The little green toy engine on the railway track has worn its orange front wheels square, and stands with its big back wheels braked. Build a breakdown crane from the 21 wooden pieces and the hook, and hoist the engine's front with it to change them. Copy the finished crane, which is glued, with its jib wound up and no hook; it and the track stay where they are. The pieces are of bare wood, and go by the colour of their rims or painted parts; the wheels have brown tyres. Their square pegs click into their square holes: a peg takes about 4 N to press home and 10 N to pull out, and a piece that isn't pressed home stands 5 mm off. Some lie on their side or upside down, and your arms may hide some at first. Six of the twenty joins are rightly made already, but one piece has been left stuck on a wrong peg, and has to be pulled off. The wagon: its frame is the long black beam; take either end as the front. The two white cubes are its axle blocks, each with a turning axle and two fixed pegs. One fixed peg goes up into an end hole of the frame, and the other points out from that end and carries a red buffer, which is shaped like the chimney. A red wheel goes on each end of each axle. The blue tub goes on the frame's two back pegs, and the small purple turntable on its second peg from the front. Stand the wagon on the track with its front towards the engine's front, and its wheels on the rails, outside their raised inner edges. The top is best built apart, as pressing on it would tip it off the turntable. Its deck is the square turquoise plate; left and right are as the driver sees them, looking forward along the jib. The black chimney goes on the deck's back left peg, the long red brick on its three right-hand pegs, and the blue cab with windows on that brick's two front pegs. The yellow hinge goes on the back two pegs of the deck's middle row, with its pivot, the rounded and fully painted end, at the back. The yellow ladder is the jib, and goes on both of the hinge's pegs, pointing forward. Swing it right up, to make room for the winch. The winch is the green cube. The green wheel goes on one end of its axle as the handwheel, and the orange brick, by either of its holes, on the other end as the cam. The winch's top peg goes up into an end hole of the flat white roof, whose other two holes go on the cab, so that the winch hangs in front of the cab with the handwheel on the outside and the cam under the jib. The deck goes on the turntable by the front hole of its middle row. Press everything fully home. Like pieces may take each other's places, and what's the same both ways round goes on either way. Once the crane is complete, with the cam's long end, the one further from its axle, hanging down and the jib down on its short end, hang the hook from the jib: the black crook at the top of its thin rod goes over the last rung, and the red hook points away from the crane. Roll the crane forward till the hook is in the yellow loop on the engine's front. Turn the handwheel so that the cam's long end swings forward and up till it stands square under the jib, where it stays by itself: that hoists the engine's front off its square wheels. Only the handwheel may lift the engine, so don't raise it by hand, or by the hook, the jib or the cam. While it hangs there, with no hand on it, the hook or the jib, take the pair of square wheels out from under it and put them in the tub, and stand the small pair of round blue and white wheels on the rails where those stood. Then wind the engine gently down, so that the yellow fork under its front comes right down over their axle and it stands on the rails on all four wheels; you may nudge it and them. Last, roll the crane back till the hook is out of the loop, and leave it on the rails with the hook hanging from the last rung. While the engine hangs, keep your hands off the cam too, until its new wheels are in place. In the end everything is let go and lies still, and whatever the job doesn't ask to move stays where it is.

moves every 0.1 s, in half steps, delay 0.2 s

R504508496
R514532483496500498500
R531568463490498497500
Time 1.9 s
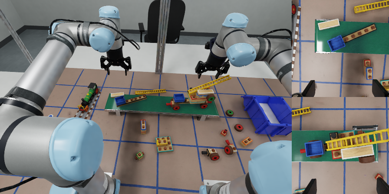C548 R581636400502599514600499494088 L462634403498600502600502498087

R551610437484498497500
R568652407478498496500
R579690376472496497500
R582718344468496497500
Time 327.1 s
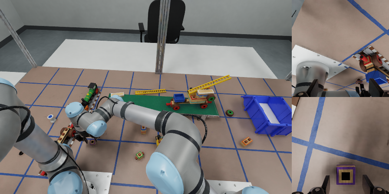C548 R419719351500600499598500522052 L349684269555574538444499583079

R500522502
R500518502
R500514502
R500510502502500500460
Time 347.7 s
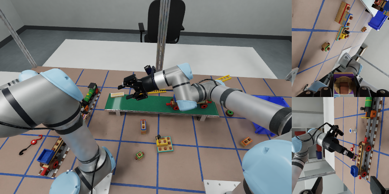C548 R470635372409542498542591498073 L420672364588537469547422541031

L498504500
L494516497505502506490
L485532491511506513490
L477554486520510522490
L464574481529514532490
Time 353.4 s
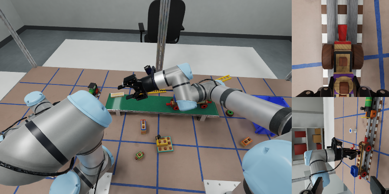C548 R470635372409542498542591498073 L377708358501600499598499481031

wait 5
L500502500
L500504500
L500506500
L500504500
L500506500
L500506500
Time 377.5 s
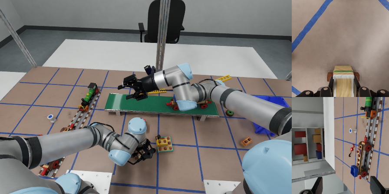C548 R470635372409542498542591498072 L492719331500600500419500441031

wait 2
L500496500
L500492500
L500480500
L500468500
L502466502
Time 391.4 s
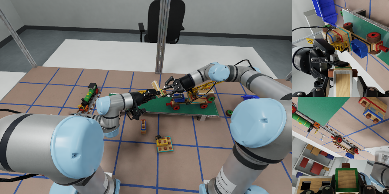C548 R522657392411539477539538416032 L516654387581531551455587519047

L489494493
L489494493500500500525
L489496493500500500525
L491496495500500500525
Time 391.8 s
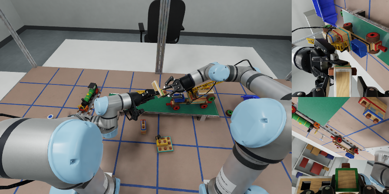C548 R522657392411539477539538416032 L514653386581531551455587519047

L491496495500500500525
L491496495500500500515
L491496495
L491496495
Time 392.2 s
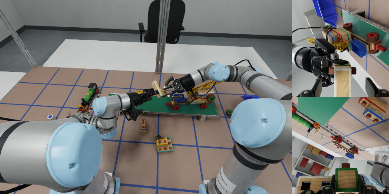C548 R522657392411539477539538416032 L513653386581531551455587519071

L493496495
L493496495
L493496495
L494496497
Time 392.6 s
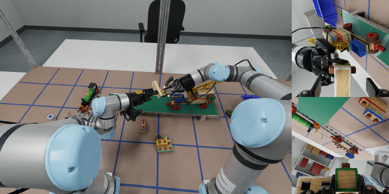C548 R522657392411539477539538416032 L512652385581531551455587519072

L492496497
L492496497
L492496497
L494498497
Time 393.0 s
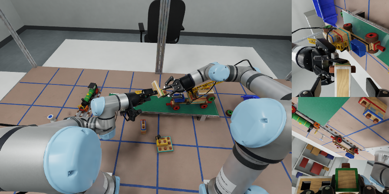C548 R522657392411539477539538416032 L512652385581531551455587519072

L496498496
hold
hold
hold
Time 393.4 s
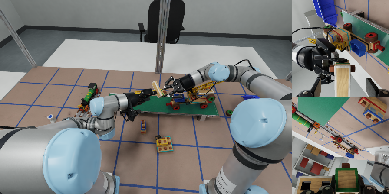C548 R522657392411539477539538416032 L511652384581531551455587519072

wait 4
R521504486507496493490
R566512454524482478490
R616520425541468460490
R631522420544464456490
R609518436535472465490
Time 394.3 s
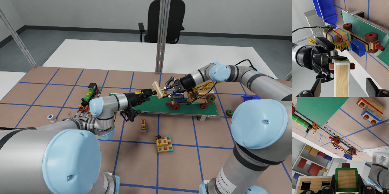C548 R524658390413543476542540418032 L511652384581531551455587519072

R574512457522482476490
R544508476513490487490
R523504488505496493490
R512502495
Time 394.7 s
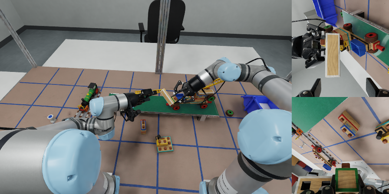C548 R537660382424559473558544431032 L511652384581531551455587519072

R506502499
hold
hold
hold
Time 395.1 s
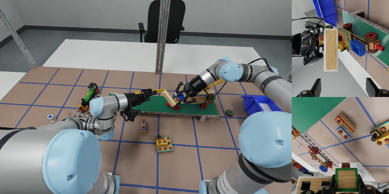C548 R539660381425561474560544433032 L511652384581531551455587519072

R518500502500498498490
R570498502503496494490
R642496495507492489490
R719488480509488485490
R777478455509484483490
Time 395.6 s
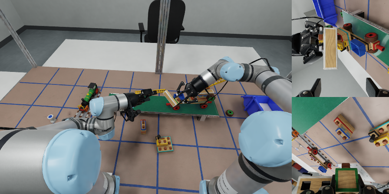C548 R542661381426562473560544433032 L511652384581531551455587519072

R731478455507486485490
R743468430505482488490
R735460410501480492490
R722454400501480494490
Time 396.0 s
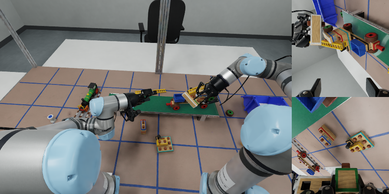C548 R570659378432568472567542438032 L511652384581531551455587519072

R680458407500484496490
R622468431500488498490
R572478457500492500490
R536488477
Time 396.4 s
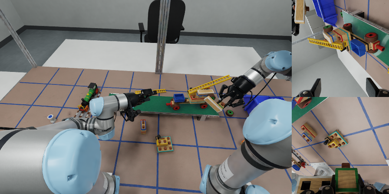C548 R596655368436570468573540444032 L511652384581531551455587519072

R517492488
R508496495
R502496498
hold
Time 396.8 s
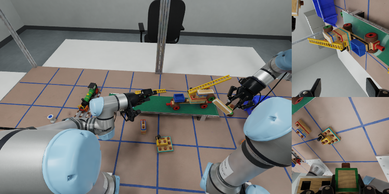C548 R603653363437570466574540446032 L511652384581531551455587519072

hold
R509506507498498498490
R534526523495488494490
R572556546493474487490
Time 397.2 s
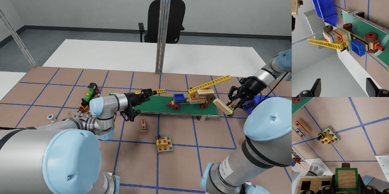C548 R603652363437570466574540446032 L511652384581531551455587519072

R615596578488458479490
R652638609485442471490
R681678638483430463490
R645650615485444471490
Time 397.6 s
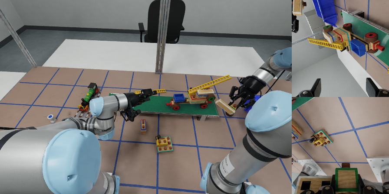C548 R611658368444572459580535452032 L511652384581531551455587519072

R652674631483438467490
R651694641483436467490
R619660614486448473490
R620678624485446471490
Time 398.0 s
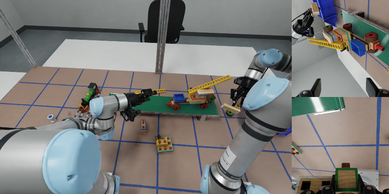C548 R631677382467574442594521472032 L511652384581531551455587519072

R607680621486448473490
R597674616488450473490
R575648596490458479490
R548604566493470485490
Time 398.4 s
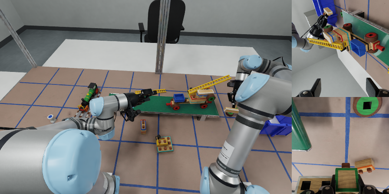C548 R646697397490573432599508493032 L511652384581531551455587519072

R526566540495482490490
R510536521497490494490
R501520512
R497512506
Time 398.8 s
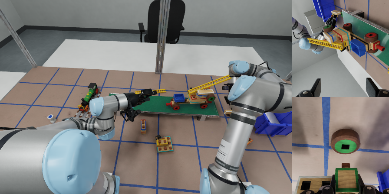C548 R654711406505571430600501507032 L511652384581531551455587519072

R494508505
R494506503
R494504501
R496502500
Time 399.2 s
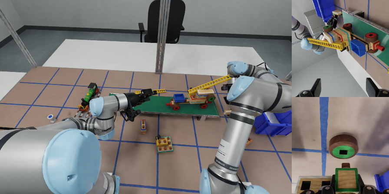C548 R655712407506571429600500509032 L511652384581531551455587519072

hold
hold
hold
hold
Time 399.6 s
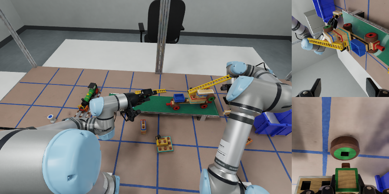C548 R654713407507571429600499509032 L511652384581531551455587519072

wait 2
R502502502
R503506506
R501508508
R501510510500502500490
R501510510
R501510510
R501510508
R501508506
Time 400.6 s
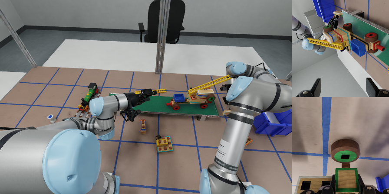C548 R654714408506571429600500508032 L511652384581531551455587519072

R500508504
R500508504
R500508504
R500508504
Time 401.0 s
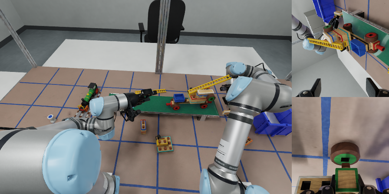C548 R654715408506570429600500508032 L511652384581531551455587519072

R500508504
R500508502
R500506502
R500506502
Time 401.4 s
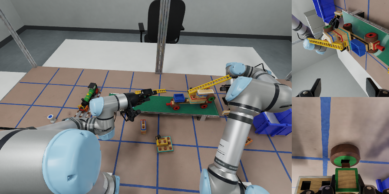C548 R654716409506570429600500508032 L511652384581531551455587519072

R498506502
R498506500
R498506500
R498504500
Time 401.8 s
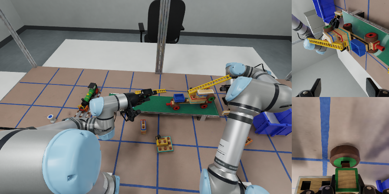C548 R654716409506571429600500508032 L511652384581531551455587519072

hold
hold
R500502500
hold
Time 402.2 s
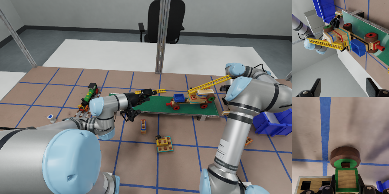C548 R654717409506571429600500508032 L511652384581531551455587519072

hold
hold
R502502500
R502502502
hold
R500502502
R500502502
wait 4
R500502500
R500504500
R500506500
R500506498
R500506498
R500508498
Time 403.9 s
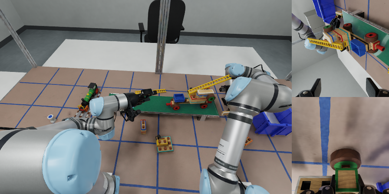C548 R654718409506571429600499508032 L511652384581531551455587519072

R500508498
R500508498
R500508498
R500508498
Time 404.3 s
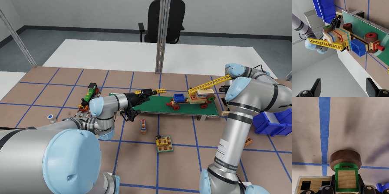C548 R654719409506571430600499508032 L511652384581531551455587519072

R500506498
R500506498
R500504498
hold
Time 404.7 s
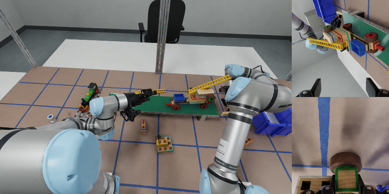C548 R654720409506571429600499508032 L511652384581531551455587519072

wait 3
R500498498
R500492500
R500480500
R500468500
R502466500
R502458502
R502452502
R502458502
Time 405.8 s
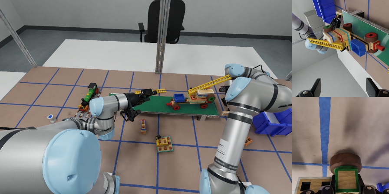C548 R654718409506570429600500508032 L511652384581531551455587519072

R502466502
R502476500
R502482500
R502486500
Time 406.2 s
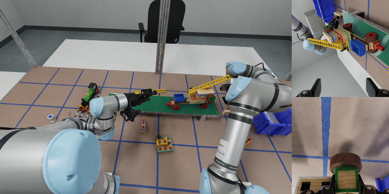C548 R654715409506570429600500508032 L511652384581531551455587519072

R502488500
R502490500
R502492500
R502496500
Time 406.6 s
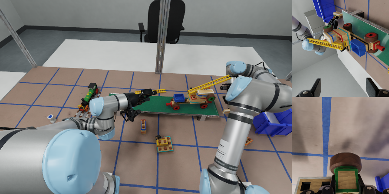C548 R654713409506570429600500508032 L511652384581531551455587519072

hold
hold
hold
hold
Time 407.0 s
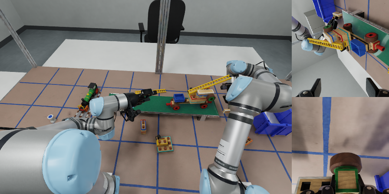C548 R654712409506571429600500508032 L511652384581531551455587519072

R499498494500502498490
R492480481498512496490
R484456457495524492490
R471424428489540487490
R459392401484554483490
R447366376478568478490
R433344357473578472490
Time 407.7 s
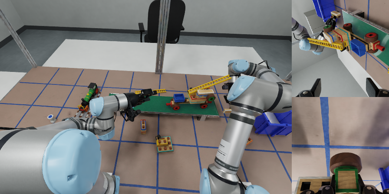C548 R653708405502569428600497500032 L511652384581531551455587519072

R421328342467584469490
R411318337461588465490
R405316336457588466490
R402322344455584466490
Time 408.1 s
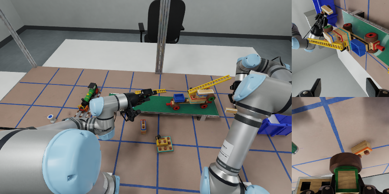C548 R646690389486562423594485470032 L511652384581531551455587519072

R405334356455576468490
R410354374457566470490
R424380396462554475490
R441412423470540481490
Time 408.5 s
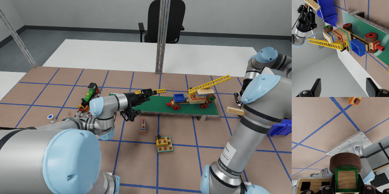C548 R635668370466552421576465445032 L511652384581531551455587519072

R461442451479526488490
R477466472487516493490
R487484485494508497490
R493492493
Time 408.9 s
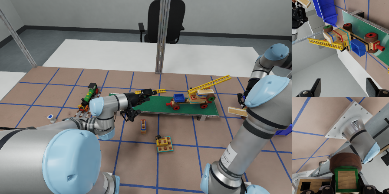C548 R627657360456545422561451437032 L511652384581531551455587519072

R496498496
hold
hold
R470500505496504498490
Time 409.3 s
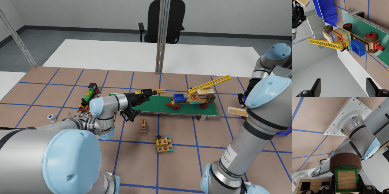C548 R626655359454544423559449437032 L511652384581531551455587519072

R395500518489512495490
R300498526479524488490
R215496528468532481490
R253496522472528484490
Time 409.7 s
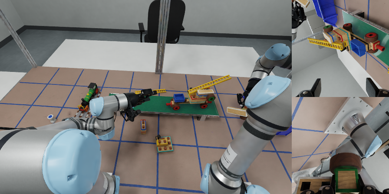C548 R622655359453543423556448436032 L511652384581531551455587519072

R244492511468528483490
R291492503473522486490
R347494498479516490490
R401496497487508493490
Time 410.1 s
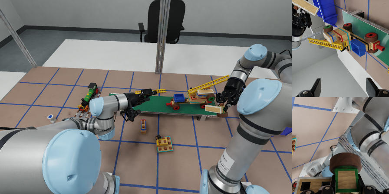C548 R592654362446537425544437437032 L511652384581531551455587519072

R445498497494504497490
R472498499
R486500499
R492500499
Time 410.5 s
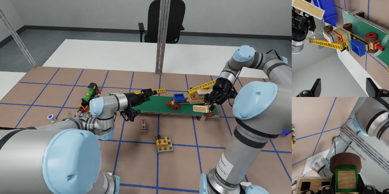C548 R578654362443534425539431439032 L511652384581531551455587519072

R494500501
hold
hold
hold
